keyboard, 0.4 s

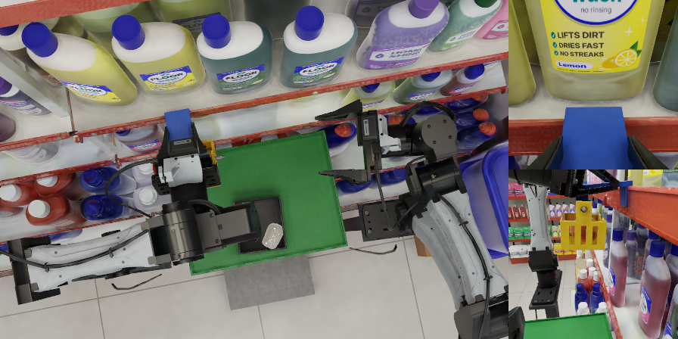R 121 1100 161, -100 -1 -7, -7 0 100, 93. L -120 1029 170, -17 23 96, 98 -1 17, 40. Camera 1370, 0 99 11, 100 0 0

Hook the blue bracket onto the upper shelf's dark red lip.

L> a2 r2 s2 l1 z14
